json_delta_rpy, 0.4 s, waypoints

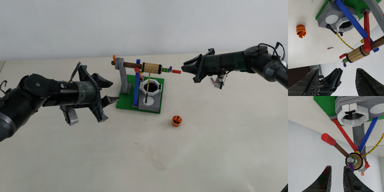R 468 -152 198, 42 71 -56, -85 53 4, 17. L 330 106 253, 45 -61 -65, 89 37 26, 48. Camera -2 27 714, 56 -3 -83, -5 -100 0

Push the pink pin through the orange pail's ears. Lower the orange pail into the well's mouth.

{"right": {"position": {"x": 39.4, "y": -114.4, "z": -75.3}, "rotation": {"roll": -10.1, "pitch": 7.4, "yaw": -27.8}, "grip": 0.22}, "left": {"position": {"x": 9.2, "y": 7.6, "z": -21.8}, "rotation": {"roll": 26.1, "pitch": -13.5, "yaw": -11.2}}}
